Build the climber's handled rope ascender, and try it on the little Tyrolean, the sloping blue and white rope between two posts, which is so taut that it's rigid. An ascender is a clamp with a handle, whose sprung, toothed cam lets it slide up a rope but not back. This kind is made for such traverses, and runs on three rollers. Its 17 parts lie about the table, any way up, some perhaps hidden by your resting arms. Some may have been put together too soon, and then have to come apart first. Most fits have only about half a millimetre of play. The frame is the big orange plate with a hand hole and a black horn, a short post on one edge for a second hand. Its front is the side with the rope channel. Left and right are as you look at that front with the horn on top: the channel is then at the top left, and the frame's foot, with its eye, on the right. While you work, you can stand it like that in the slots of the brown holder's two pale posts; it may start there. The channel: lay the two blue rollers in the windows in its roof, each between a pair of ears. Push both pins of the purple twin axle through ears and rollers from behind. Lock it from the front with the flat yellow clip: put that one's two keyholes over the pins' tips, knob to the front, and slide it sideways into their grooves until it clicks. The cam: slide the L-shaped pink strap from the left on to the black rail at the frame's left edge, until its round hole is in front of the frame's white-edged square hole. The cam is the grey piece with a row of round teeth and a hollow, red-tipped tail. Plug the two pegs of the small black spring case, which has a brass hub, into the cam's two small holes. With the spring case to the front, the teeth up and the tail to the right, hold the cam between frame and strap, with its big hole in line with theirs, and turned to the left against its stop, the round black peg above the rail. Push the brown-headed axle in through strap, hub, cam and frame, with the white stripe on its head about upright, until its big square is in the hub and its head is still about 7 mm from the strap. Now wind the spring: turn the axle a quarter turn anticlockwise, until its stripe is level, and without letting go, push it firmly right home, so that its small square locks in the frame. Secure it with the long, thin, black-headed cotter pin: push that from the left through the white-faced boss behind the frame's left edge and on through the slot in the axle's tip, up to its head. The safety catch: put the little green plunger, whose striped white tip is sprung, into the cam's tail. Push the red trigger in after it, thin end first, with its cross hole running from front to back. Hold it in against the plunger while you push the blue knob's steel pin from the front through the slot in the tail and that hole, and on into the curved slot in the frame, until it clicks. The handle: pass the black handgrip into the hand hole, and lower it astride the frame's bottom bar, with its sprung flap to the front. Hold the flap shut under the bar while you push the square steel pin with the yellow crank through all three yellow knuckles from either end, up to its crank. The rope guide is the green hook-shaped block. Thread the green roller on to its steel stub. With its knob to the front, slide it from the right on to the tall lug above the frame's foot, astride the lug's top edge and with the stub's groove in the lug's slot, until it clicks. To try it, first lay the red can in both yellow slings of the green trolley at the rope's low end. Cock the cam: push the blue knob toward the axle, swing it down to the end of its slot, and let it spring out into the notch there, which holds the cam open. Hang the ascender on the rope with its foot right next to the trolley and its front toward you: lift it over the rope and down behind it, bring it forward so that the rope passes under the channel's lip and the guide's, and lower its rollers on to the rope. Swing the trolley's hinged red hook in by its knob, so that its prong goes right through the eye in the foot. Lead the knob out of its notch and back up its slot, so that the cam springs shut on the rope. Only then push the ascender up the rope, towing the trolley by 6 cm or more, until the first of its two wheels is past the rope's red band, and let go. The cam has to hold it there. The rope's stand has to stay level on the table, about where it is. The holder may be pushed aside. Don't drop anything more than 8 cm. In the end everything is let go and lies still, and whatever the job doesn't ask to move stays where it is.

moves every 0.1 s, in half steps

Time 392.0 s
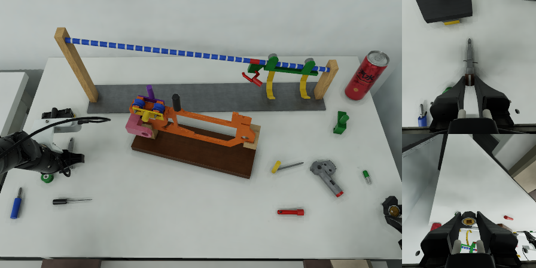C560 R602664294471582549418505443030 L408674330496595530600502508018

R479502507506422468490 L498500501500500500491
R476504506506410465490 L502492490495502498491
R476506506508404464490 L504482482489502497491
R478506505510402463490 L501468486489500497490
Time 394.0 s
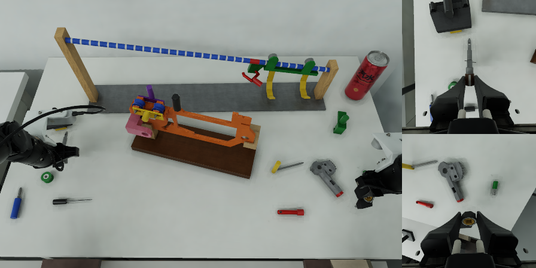C560 R587661306483599497596517521030 L408666330495595529600502508018

R498492539511394474490
R497492542509394475490
R494490544509394475490
R491488548509394475490
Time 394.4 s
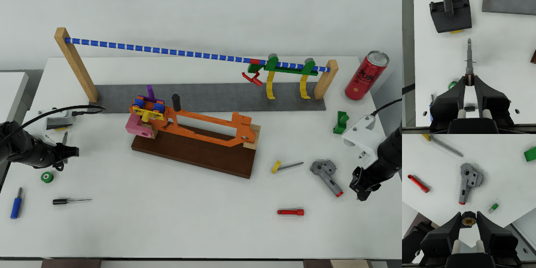C560 R584660311495600495570507571030 L408666330495595529600502508018

R489486551509394475490
R485484553509392475490
R482484555509392475490
R478484557509396475490
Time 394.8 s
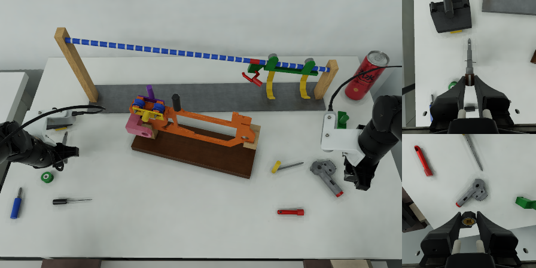C560 R580658316505600497528501596030 L408666330495595529600502508018

R476484558509400475490
R475486559512408476490
R474488561513412477490
R471500556515424481490
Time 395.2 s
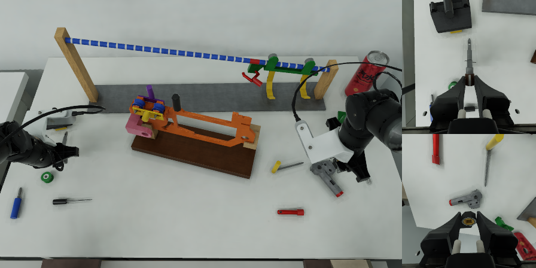C560 R574657321514599502478501598030 L408666330495595529600502508018

R471510552516432483490
R481520533511454487490
R492526515504474491490
R501518511503486494490
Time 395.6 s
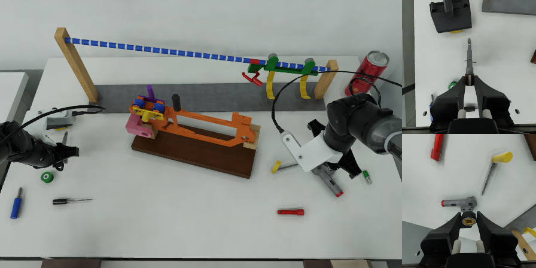C560 R570660324517598506455502589030 L408666330495595530600502508018

R505508513506490494490
R505502518511490494490
R505500518511490494490
R506500520511490494490
